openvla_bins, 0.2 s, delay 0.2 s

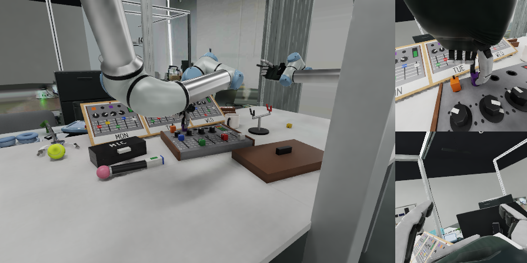R 475 -520 1621, -92 -38 -3, -2 -4 100, 94, tips 37 78 213, 34 190 206, 11 102 144, -14 105 142, -31 108 141. L -74 -29 1166, 0 95 31, -39 -29 87, 37, tips -30 96 212, -33 146 213, -14 98 148, 10 103 143, 26 109 141. Camera 398, 0 -95 -31

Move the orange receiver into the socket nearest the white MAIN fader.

128 128 128 128 128 128 255 128 128 128 128 128 128 128 128 128 128 128 128 128 128 128 128 120 125 128 128 128 125 128 127 128 128 129 128 128 128 128 128 128 128 128 128 128
